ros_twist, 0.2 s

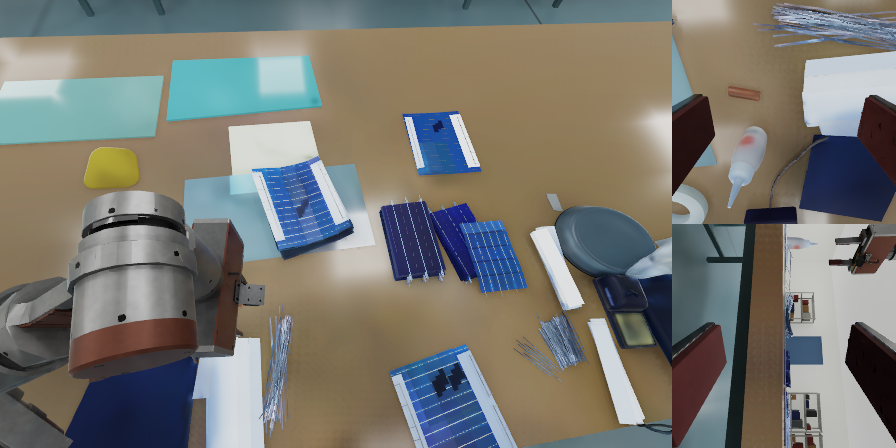R 107 -178 2, 69 72 -1, 1 1 100, 60. L 420 249 168, 1 -1 -100, -100 0 -1, 71. Camera 311 125 676, 44 -6 -89, -4 -100 5

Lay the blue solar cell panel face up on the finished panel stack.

right_twist: {linear: {x: 0.044, y: 0.028, z: 0.000}, angular: {x: 0.01, y: -0.01, z: -0.01}}
right_gripper: {position: 0.060}
left_twist: {linear: {x: 0.000, y: 0.000, z: 0.000}, angular: {x: 0.00, y: 0.00, z: 0.00}}
left_gripper: {position: 0.070}
